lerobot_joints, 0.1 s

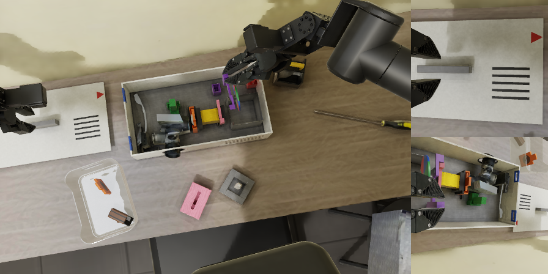R joints 108 -129 -98 -96 -36 24 52, 480 -69 174, -2 64 -77, 100 7 2, 16. L joints -91 64 -115 -79 11 13 -60, 466 454 90, 0 -2 -100, -100 -1 0, 32. Camera 202 34 990, 16 -3 -99, -16 -99 0
{"right_j1.pos": 108.4, "right_j2.pos": -129.3, "right_j3.pos": -97.7, "right_j4.pos": -96.1, "right_j5.pos": -36.0, "right_j6.pos": 23.8, "right_j7.pos": 52.3, "right_grip.pos": 15, "left_j1.pos": -90.6, "left_j2.pos": 63.8, "left_j3.pos": -115.0, "left_j4.pos": -79.1, "left_j5.pos": 10.7, "left_j6.pos": 12.5, "left_j7.pos": -60.2, "left_grip.pos": 29}

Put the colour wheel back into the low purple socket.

{"right_j1.pos": 108.9, "right_j2.pos": -130.5, "right_j3.pos": -97.1, "right_j4.pos": -93.5, "right_j5.pos": -37.7, "right_j6.pos": 22.2, "right_j7.pos": 51.5, "right_grip.pos": 0, "left_j1.pos": -90.5, "left_j2.pos": 63.7, "left_j3.pos": -115.1, "left_j4.pos": -79.1, "left_j5.pos": 10.6, "left_j6.pos": 12.5, "left_j7.pos": -60.2, "left_grip.pos": 30}
